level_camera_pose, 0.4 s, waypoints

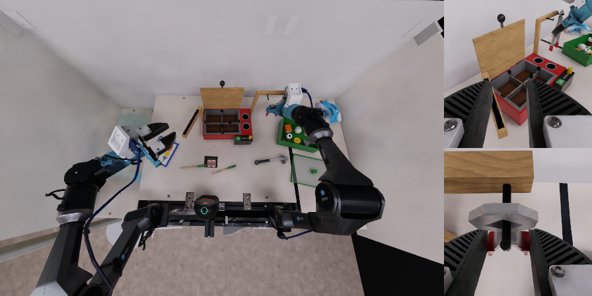R 280 562 374, -1 75 66, 100 0 2, 38. L -177 424 183, 70 28 66, 69 1 -73, 32. Camera 691, 1 96 28, 100 -1 0
R570640344499575566600500502038 L456606296570528566569501427032

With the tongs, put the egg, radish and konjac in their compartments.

R570641341499575566600500502035 L456606296570528566569500427032
